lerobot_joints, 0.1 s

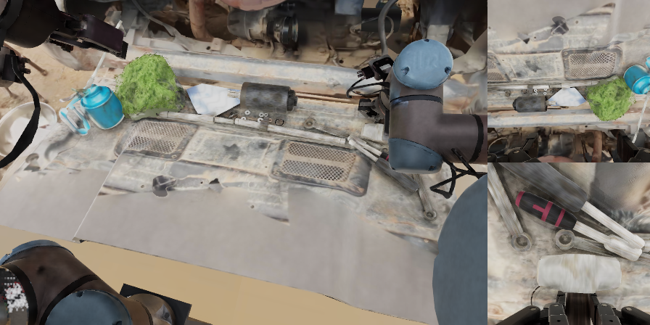R joints 98 -68 116 -157 -92 7, 583 -102 81, 33 1 -94, -2 100 0, 28. L joints 72 -126 112 -102 -82 -14, 373 360 445, 47 -2 -88, 2 100 0, 87. Camera 76 2 787, 41 24 -88, 27 -95 -13
{"right_j1.pos": 97.6, "right_j2.pos": -67.9, "right_j3.pos": 115.8, "right_j4.pos": -157.1, "right_j5.pos": -92.1, "right_j6.pos": 6.9, "right_grip.pos": 32, "left_j1.pos": 71.9, "left_j2.pos": -126.2, "left_j3.pos": 112.1, "left_j4.pos": -102.3, "left_j5.pos": -82.4, "left_j6.pos": -14.5, "left_grip.pos": 100}

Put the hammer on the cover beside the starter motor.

{"right_j1.pos": 99.9, "right_j2.pos": -70.4, "right_j3.pos": 112.3, "right_j4.pos": -150.7, "right_j5.pos": -92.8, "right_j6.pos": 9.0, "right_grip.pos": 0, "left_j1.pos": 71.9, "left_j2.pos": -126.2, "left_j3.pos": 112.1, "left_j4.pos": -102.3, "left_j5.pos": -82.4, "left_j6.pos": -14.5, "left_grip.pos": 100}
